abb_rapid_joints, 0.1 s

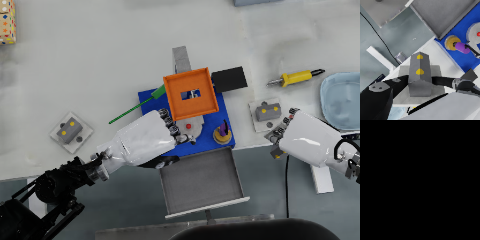R joints 45 -66 9 112 -135 -15 -2, 328 -187 188, 15 21 -97, 52 81 26, 27, tips -15 120 192, -16 175 201, -26 128 150, -48 134 144, -69 139 137. L joints -28 29 -29 -83 126 26 -24, 332 14 175, -21 -75 -63, 44 -64 62, 44, tips 57 123 193, 60 189 202, 60 136 146, 80 139 136, 101 145 128. Camera 95 35 1181, 29 -1 -96, -5 -100 0
T_ROB_R: MoveAbsJ [44.8,-66.3,8.7,112.1,-135.4,-15.5,-1.8], vmax, fine, tool0;
T_ROB_R: g_MoveTo 27.2;
T_ROB_R: Set_thumb [-15.0,120.4,191.8];
T_ROB_R: Set_index [-16.0,174.7,200.7];
T_ROB_R: Set_middle [-26.3,127.7,149.8];
T_ROB_R: Set_ring [-47.8,134.2,143.6];
T_ROB_R: Set_little [-68.8,139.5,137.5];
T_ROB_L: MoveAbsJ [-27.8,28.8,-28.6,-83.4,125.8,26.1,-23.7], vmax, fine, tool0;
T_ROB_L: g_MoveTo 43.9;
T_ROB_L: Set_thumb [57.4,122.9,193.3];
T_ROB_L: Set_index [59.8,188.8,201.7];
T_ROB_L: Set_middle [59.8,135.5,146.3];
T_ROB_L: Set_ring [79.8,139.4,136.4];
T_ROB_L: Set_little [100.7,144.7,128.5];

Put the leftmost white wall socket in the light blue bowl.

T_ROB_R: MoveAbsJ [46.8,-66.5,6.1,111.5,-135.8,-15.0,-4.2], vmax, fine, tool0;
T_ROB_R: g_MoveTo 10.0;
T_ROB_R: Set_thumb [-15.0,120.1,191.9];
T_ROB_R: Set_index [-16.0,174.5,200.6];
T_ROB_L: g_MoveTo 49.0;
T_ROB_L: Set_thumb [57.4,123.8,193.2];
T_ROB_L: Set_index [59.8,188.1,201.7];
